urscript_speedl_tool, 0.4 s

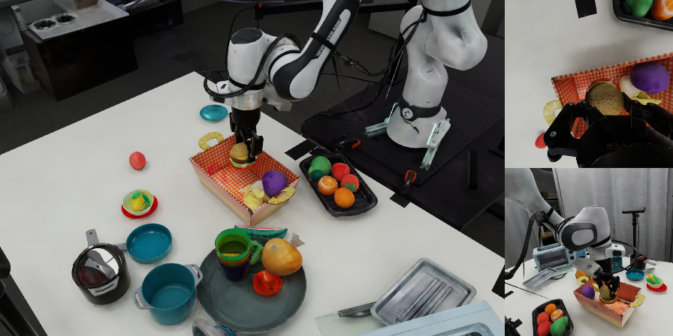R -15 759 894, -1 100 1, 49 1 -87, 65. Camera 878, 0 67 74, 100 -1 0

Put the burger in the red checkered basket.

speedl(in_tool([0.001, 0.000, 0.067, 0.01, 0.00, 0.00]), a=5)
rq_move(181)
